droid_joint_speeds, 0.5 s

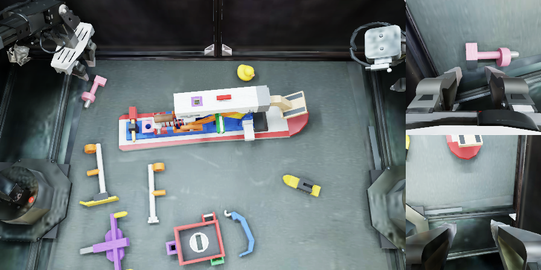R joints -58 -28 17 0 89 -56, 207 -332 286, 19 9 -98, 98 -2 19, 39. L joints 74 15 16 0 66 -93, 347 356 54, -12 3 -99, -97 23 12, 35. Camera -127 -7 849, 35 5 -94, 3 -100 -4

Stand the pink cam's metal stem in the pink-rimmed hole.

[0.00, 0.00, 0.00, 0.00, 0.00, 0.00, 0.36, 0.03, -0.07, 0.22, -0.05, -0.32, 0.07, 0.41]
